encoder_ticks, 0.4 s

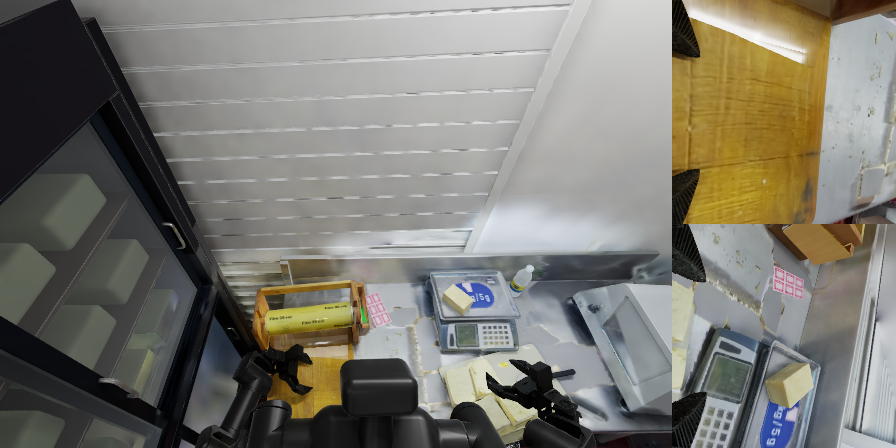R joints 35 -9 -60 -139 -6 42 73, 271 -444 282, 76 31 -57, 39 -92 2, 95. L joints 5 37 -13 -94 -9 8 -72, 311 179 27, -3 -69 -73, -99 -8 12, 95. Camera -115 61 1396, 68 2 -73, 0 -100 -2
2442,1946,1370,462,1983,2528,2881,95,2103,2473,1897,975,1949,2142,1229,95

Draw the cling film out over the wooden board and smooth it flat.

2442,1946,1370,462,1983,2528,2881,95,2242,2499,1939,868,1952,2146,1275,95
